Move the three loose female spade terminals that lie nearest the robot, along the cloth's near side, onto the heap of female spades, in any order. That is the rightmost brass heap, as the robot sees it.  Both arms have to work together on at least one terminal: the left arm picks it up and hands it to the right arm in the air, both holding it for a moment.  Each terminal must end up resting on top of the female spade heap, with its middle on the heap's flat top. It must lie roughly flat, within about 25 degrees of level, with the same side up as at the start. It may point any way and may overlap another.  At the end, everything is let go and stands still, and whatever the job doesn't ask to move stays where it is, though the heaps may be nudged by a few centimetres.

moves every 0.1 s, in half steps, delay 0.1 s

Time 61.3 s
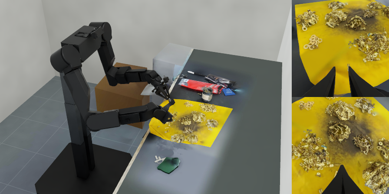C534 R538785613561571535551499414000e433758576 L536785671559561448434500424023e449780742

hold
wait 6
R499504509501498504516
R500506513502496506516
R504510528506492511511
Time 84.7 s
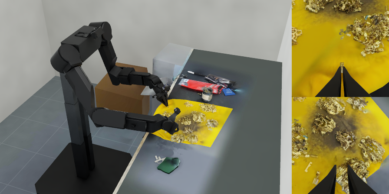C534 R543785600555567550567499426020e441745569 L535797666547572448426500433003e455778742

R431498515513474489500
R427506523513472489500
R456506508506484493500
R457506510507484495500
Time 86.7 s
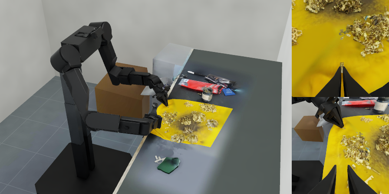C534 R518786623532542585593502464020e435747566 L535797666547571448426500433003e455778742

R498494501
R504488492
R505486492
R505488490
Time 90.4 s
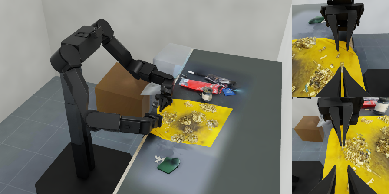C534 R518785623531543585594501466020e435746566 L522784633472541413405502532003e492758731

L495518493505504502500e521480499
L499516498506502500500
L510512503
L507514502
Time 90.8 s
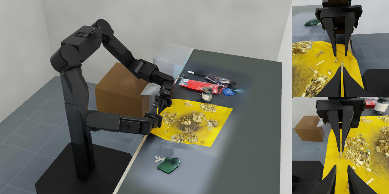C534 R518786623531543585594501466020e435746565 L520784630469541414406502535003e494756730

L504514500
L505514502e511488502
L503512503e510488503
L505510509
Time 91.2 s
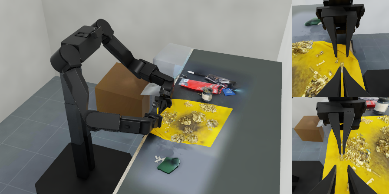C534 R518785623531543585594501466020e435746565 L519785628468541415406501535003e494756729

L511510513
L510510511
L510508511
L510510511
L510510511
L510510511
L510510511
L510510511
L510510511
L510510511
L510510511
R501500504 L510510511
R503502508 L510510511
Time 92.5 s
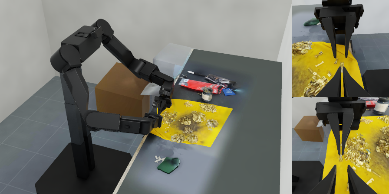C534 R518785623531543585594501465020e435746565 L519785629469541415406501535003e495755730

R504504516 L507508508
R505506524 L504508505
R503506525
R503506531 L501504502
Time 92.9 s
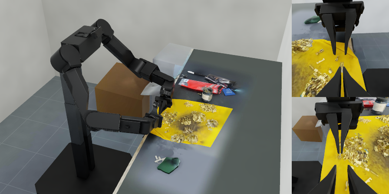C534 R519786623532543584593501464020e436746566 L520786630469542415406501534003e495755730

R504508535
R502508533
R500510530
R501512527e514500510
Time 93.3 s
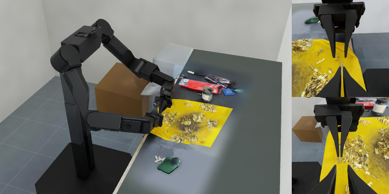C534 R520785625533543584593500464020e436746566 L520786630469542415406501534003e495755730

R500512530e515500512
R500510528501494502500
R506500521
R506502521
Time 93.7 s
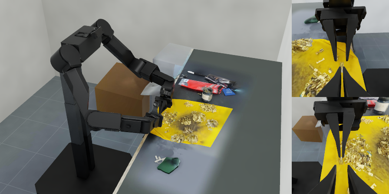C534 R520787626532543585593501464020e437746567 L520786630469542415406501534003e495755730

R504504522
R503504520
R501504521
R503504520
R503504520
R503504520
R501504521
R503504520
R501504521
R501504521
R501504521
R501504521
R501504521
R501502521
R499502522
R499502522
R499502522
R499502522
R499502522
R499502522
R499502522
R499502522
R501502519
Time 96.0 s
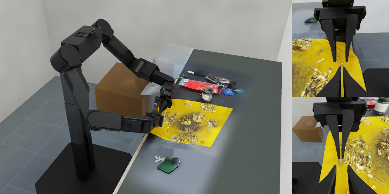C534 R520787628531542585594501465020e437746567 L520786630469542415406501534003e495755730

R500502511
hold
hold
hold
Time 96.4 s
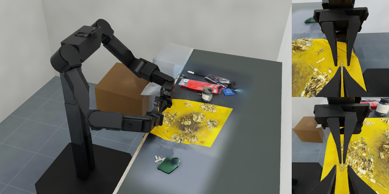C534 R520787629531542585594501466020e438746568 L520786630469542415406501534003e495755730

R500502500500500500495
R500500500500500500495
R499502503500500500493
R499500503500500500494
R498502501500500500495
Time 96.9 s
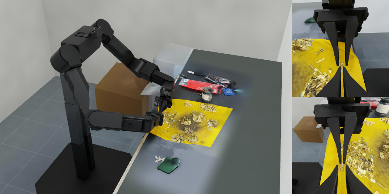C534 R520787629531542585594501466008e438746568 L520786630469542415406501534003e495755730

R498502501500500500495
R498502501500500500495
R498502501500500500495
R498502501500500500495
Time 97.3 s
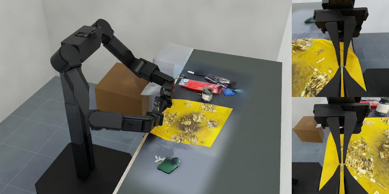C534 R520787629531542585594501465006e438746568 L521786630469542415406501534003e495755730

R498502501500500500506
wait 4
L500500500499502503519
L500500500500502500519
L502502499502500499512
L501496497
L499496498
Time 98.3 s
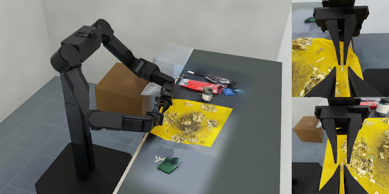C534 R520787629531542585594501466006e438746568 L521787630469542415406500534020e495755730

L499496498
L499494498
L499494496
L499494498
L499496496
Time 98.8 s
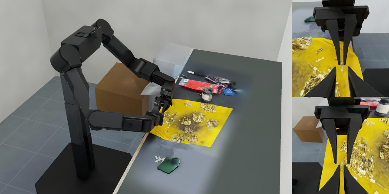C534 R520787629531542585594501466006e438746568 L521787631469542415406499534020e495754731

L499496498
R497498492 L501494502
R497498486 L502492506
R499498473500504500500 L506486517499498498500
R500498460498510501500 L509482524
R512500440498520501500 L507478536497490497500
R523496430497526499500 L497472539497484497500
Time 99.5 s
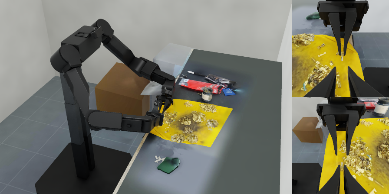C534 R522785625536542584592500461005e437746567 L523785636472544414405498530020e494755736

R529502429498530501500 L483476551497482497500e456522576
R533506428501532502500 L480472554494480496500e449522581
R519510448501522504500 L482474537495488493500
R522512443500524504500 L478470532494488496500
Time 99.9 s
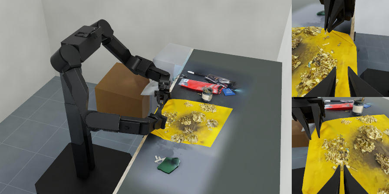C534 R529783615550541576584499445005e435746565 L522785647485545412401498516020e486758749

R533510433500530504500 L478468538495480498500
R528508438499526503500 L477468542495484493500
R530510438499528503500 L475478543498488494500
R534508436499530503500 L482472532496486495500
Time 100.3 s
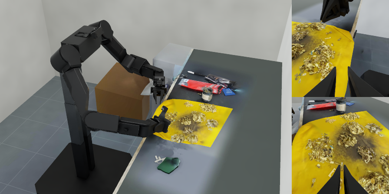C534 R537783606563542565572498431006e434746565 L519784655497545411400497502020e477761758

R527506447501524502500 L484466525494490496500
R523510458501520502500 L484478521497492497500
R523508464503518501500 L490478512496494495500
R522506473503516501500 L491478510496496495500
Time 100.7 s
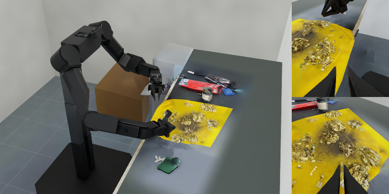C534 R542784596572542555561499421006e434746565 L517781659504544410400498495020e472761764

R516504486501510502500 L495482508
R512504491 L496484508
R513508489 L496484506497498497500
R515510484501504502500 L496484506
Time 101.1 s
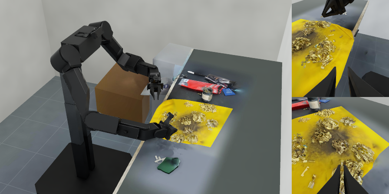C534 R543787593574543551557500418006e435746566 L517780661506544410400499493020e470761765

R517498487 L493484505497498497500
R511502496 L497484503
R508510499 L495484504
R507510502 L497486503
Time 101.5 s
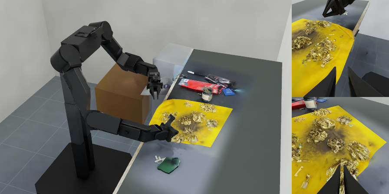C534 R545788591575543550556500417006e436745566 L516780662506544410400498492020e469762766

R507506502 L498484501
R507500502 L497486499
R505498502 L497486499
R506498504 L497486499
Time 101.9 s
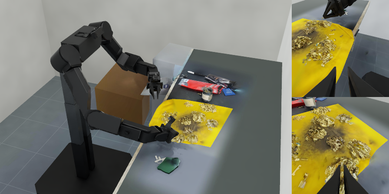C534 R545789591575543550555501417006e437745566 L516780662507544410400498492020e469761767

R506498504 L497486499
R506498504 L497486499
R505496502 L497486499
R505496502 L497490499
R505496502 L499494498
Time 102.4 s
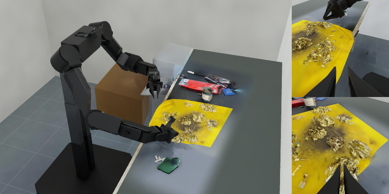C534 R545789591575543550556501417006e437745566 L516779662507543410400499492020e468761767

R503498503
R503498501
R503498501
R503498501
R503498501
R503498501
R503498501
R503498501
R503498501
R503500503
R503504503
R504510505
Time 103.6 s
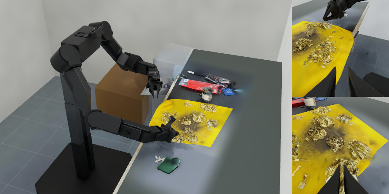C534 R546789591575543551556500417006e438745567 L516778662507543410400500492020e468761767

R501516504
R501514504
R501514502
R501514502
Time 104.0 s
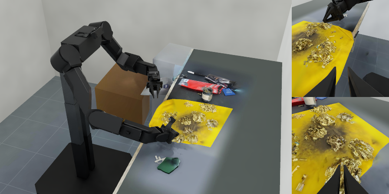C534 R546792592575543551556500417006e439745568 L516778662507543410400500492020e468761767

R502510499
R502508499
R500506500
R498506501
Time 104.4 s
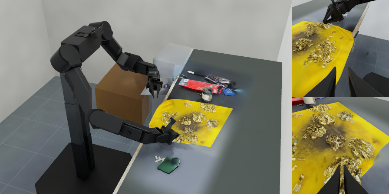C534 R546793592575543551556500417006e440745568 L516778662507543410400500492020e468761767

R498504501
R498504501
R498504501
R498504501
R498504501
R498504501
hold
R498504501
hold
R498504501
hold
R500502500
hold
R501504497
R503502497
R501502497
hold
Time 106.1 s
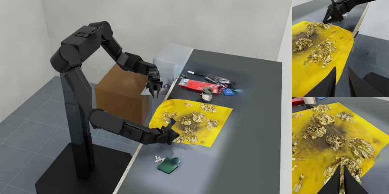C534 R546793592575542551556501417006e440745568 L516778662507543410400500492020e468761767

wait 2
R501502497
R502500495
R502500495
R502502495
R502500495
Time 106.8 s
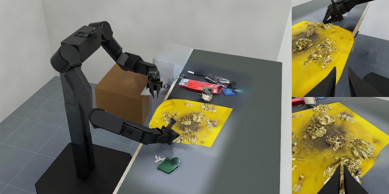C534 R547793592575542551557501418006e441745568 L516778662507543410400500492020e468761767

R500502496
R500500496
hold
hold
hold
R500500496
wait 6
R499500498500500500514
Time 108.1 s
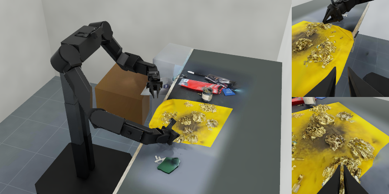C534 R547793592575542551556501417006e441744568 L516778662507543410400500492020e468761767

R500500500500500500512
R499502498500500500507
hold
hold
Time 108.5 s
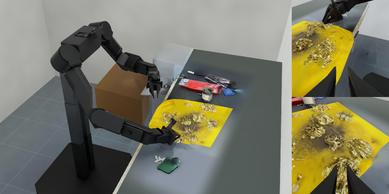C534 R547793591575542551556500417017e441744568 L516778662507543410400500492020e468761767

hold
R499496503
R499492503
R499478503500502500500
R498468501
R492450496504504492500
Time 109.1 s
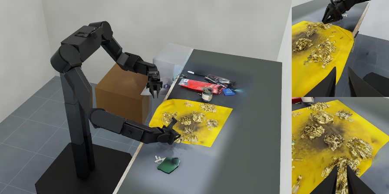C534 R548790593574544550556500417017e439745568 L516778662507543410400500492020e468761767

R479454478500510496500
R456464463501512497500
R450468463501510497500
R460478472501506497500
